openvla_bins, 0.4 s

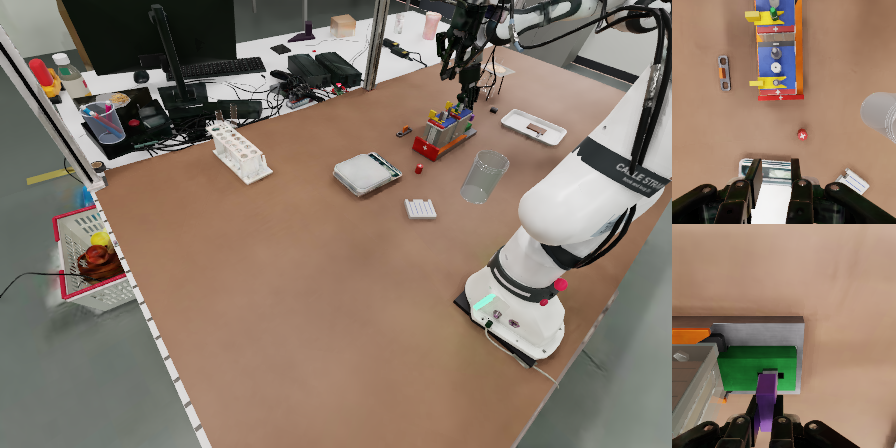R 519 -434 1224, 19 83 52, 72 -48 50, 15. L 323 -434 900, -8 65 76, 68 59 -43, 28. Camera 672, 8 -66 -75

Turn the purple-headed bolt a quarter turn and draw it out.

128 128 128 128 156 161 1 128 128 128 128 128 128 80
